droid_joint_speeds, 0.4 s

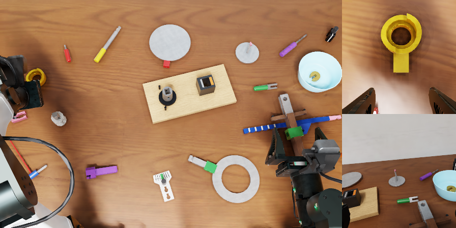R joints 4 1 0 -4 0 6, 244 -237 181, 99 5 -9, 4 -99 -11, 93. L joints 26 105 61 -19 9 14, 386 419 62, 49 8 -87, 16 -99 0, 49. Camera 35 35 898, 33 1 -94, 1 -100 0

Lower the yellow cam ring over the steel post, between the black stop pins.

[0.00, 0.00, 0.00, 0.00, 0.00, 0.00, 0.00, -0.04, 0.24, 0.07, 0.18, -0.02, -0.04, 0.49]
